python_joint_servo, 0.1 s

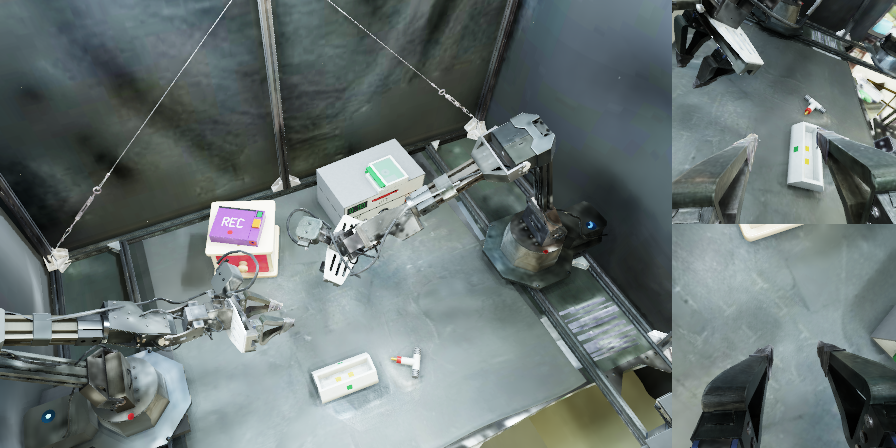R joints -6 20 8 -32 49 52, 129 -1 72, 42 23 -88, 75 -64 19, 35. L joints -2 -36 71 -3 -15 -20, -10 149 173, -3 -93 -36, -92 -11 37, 48. Camera -480 242 1075, 56 -24 -80, -39 -92 0
right.servo_j([-0.103, 0.353, 0.146, -0.565, 0.851, 0.909])
right.gripper.move(0.035)
left.servo_j([-0.026, -0.620, 1.234, -0.054, -0.258, -0.340])
left.gripper.move(0.048)

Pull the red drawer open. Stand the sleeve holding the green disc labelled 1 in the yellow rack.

right.servo_j([-0.163, 0.276, 0.142, -0.480, 0.910, 0.849])
right.gripper.move(0.034)
left.servo_j([-0.161, -0.531, 1.177, -0.413, -0.402, -0.093])
left.gripper.move(0.046)
